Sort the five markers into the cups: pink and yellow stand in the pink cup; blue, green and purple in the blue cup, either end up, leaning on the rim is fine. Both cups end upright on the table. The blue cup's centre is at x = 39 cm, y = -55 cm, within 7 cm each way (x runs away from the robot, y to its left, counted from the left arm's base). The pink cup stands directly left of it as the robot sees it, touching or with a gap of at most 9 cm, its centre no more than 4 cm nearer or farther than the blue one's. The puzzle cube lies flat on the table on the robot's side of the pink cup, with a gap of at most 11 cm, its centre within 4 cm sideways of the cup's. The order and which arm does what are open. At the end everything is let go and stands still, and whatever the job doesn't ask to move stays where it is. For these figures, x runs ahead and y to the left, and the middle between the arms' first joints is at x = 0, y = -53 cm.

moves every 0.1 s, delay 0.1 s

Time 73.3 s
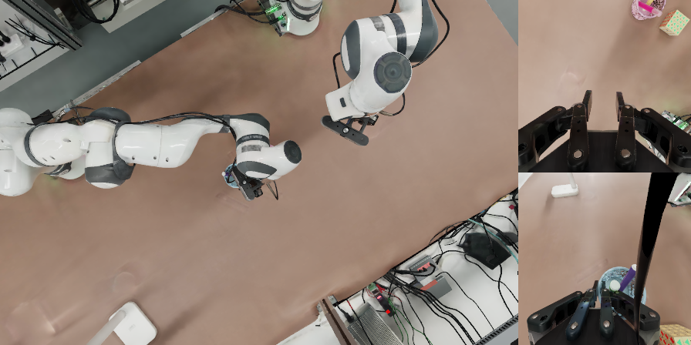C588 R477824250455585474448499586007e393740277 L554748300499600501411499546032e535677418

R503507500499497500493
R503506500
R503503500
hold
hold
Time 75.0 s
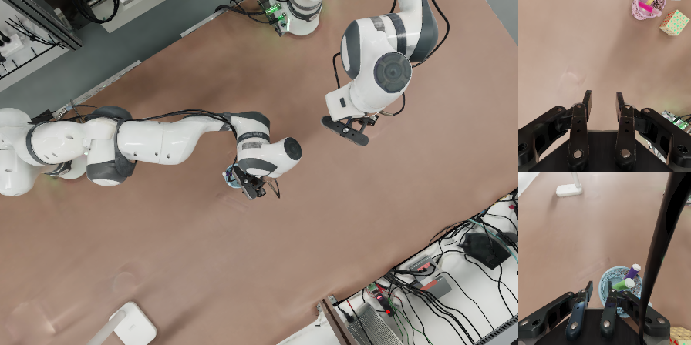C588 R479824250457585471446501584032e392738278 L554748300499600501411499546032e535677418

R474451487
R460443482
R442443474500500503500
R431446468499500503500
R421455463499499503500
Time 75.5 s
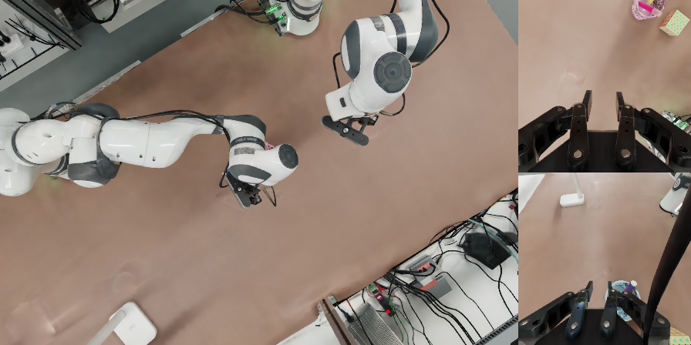C588 R471806242457586473447500585032e385722276 L554748300499600501411499546032e535677418

R415463462498498503500
R415473463498497503500
R418479466498497502500
R428486472499496501500
R437490476498496501500
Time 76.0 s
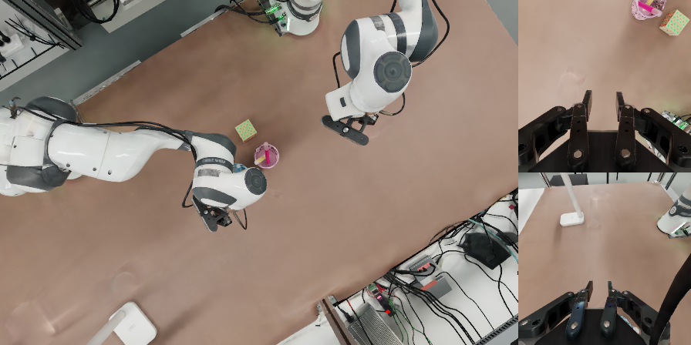C588 R447794227455586474449499586032e369700273 L554748300499600501411499546032e535677419

R451493483498496501500
R462495488498496501500
R475498493497496501500
R483499495497496501500
R488499497497496501500
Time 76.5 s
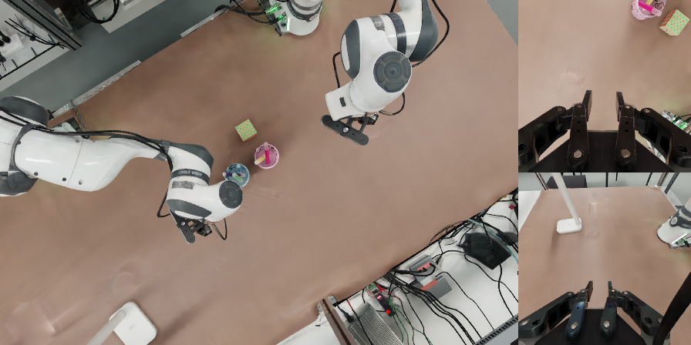C588 R436792223455586475449498586032e359692272 L554748300499600501411499546032e535677419

R490499497497496501500
R491498497496496501500
R491498496496496501500
R492498499497497500500
R494498502
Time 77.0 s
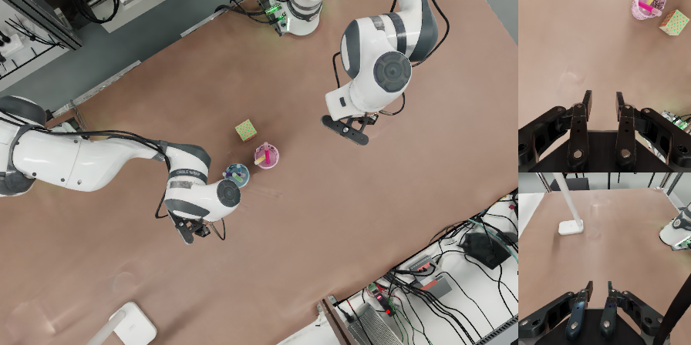C588 R434793221455585472446499584032e358691272 L554748300499600501411499546032e535677419

R497498503
R499498502
hold
hold
R502502499
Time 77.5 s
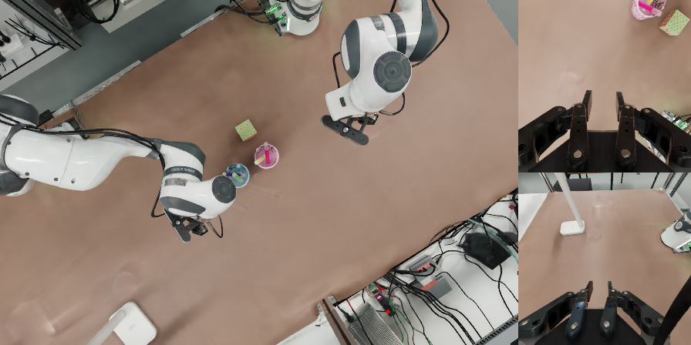C588 R433792222456585471445500583032e356689272 L554748300499600501411499546032e535677419

R502502499
R502502499
R502502499
R502502499
R502502499
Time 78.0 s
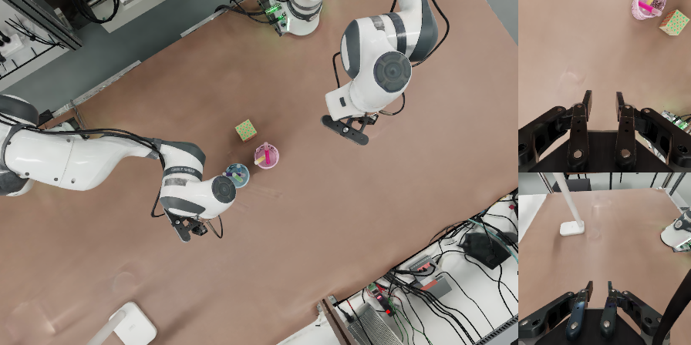C588 R433792222456585471446500584032e356690272 L554748300499600501411499546032e535677419

R502502499
R502501499
hold
hold
R502499499
R502499499
R502499499
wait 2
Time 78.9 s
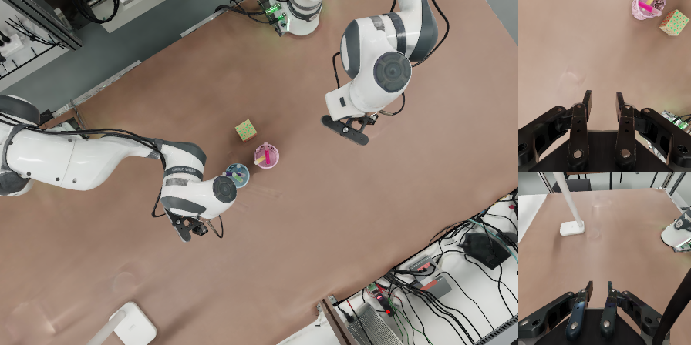C588 R433792222456585471446501584032e356690272 L554748300499600501411499546032e535677419

hold
hold
hold
hold
hold
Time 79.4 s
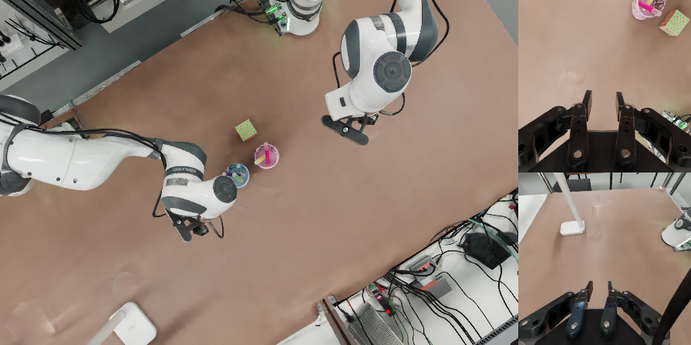C588 R434792222456585471446501584032e357690272 L554748300499600501411499546032e535677419

done
